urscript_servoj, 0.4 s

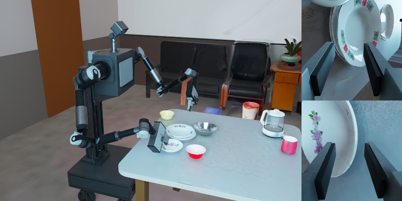R joints 122 -50 -95 -84 78 96 15, 563 -386 70, 22 61 -76, -1 -78 -62, 25. L joints -123 -88 122 -95 -58 87 -37, 615 66 141, 1 -75 -66, -18 -65 73, 26. Torso joints 486. Base. Head 0 46. Camera 946 -1752 874, -31 89 -34, 95 33 0
servoj([2.1235, -0.8812, -1.6609, -1.4717, 1.3548, 1.6790, 0.2685]) # right
rq_move(176) # right
servoj([-2.1549, -1.5273, 2.1208, -1.6596, -1.0083, 1.5198, -0.6486]) # left
rq_move(175) # left
set_torso([0.486])
set_base([0.000, 0.000, 0.0000])
set_head([0.0000, 0.7995])

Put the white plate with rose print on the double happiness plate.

servoj([2.1139, -0.8962, -1.6717, -1.4553, 1.3413, 1.6555, 0.2501]) # right
rq_move(173) # right
rq_move(174) # left
set_base([0.000, 0.000, -0.0004])
